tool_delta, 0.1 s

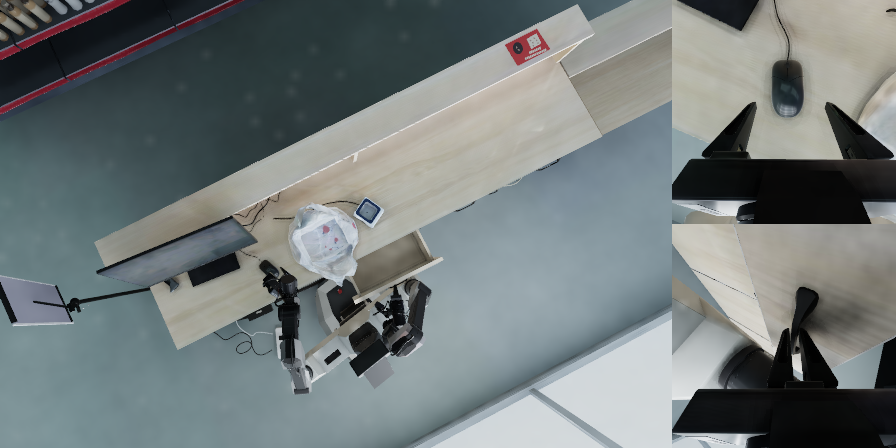R 286 1633 -156, -2 50 86, -22 -84 49, 10. L -263 1482 -98, -52 72 46, 66 0 75, 83. Camera 1548, 0 100 9, 100 0 0

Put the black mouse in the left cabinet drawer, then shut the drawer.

R499502501499499499490 L496499523501499500492
